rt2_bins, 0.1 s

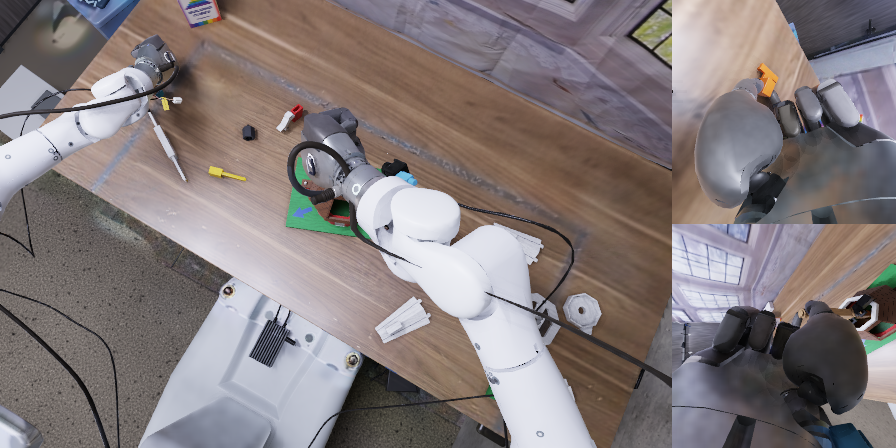R 578 -10 326, 77 1 -64, -2 -100 -4, 12, tips -32 -156 234, -32 -175 235, -13 -152 139, 9 -147 136, 26 -157 126. L 626 556 18, -3 75 -66, 100 4 0, 13, tips -33 147 234, -33 169 234, -12 143 142, 9 141 144, 23 151 131. Camera 318 -134 956, 20 11 -97, 48 -88 0

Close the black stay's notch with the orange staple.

0 128 128 128 128 128 128 255 128 128 128 128 128 128 128 128 128 128 128 128 128 128 128 128 129 129 128 128 128 255 128 128 128 128 128 128 128 128 128 128 128 128 128 128 128
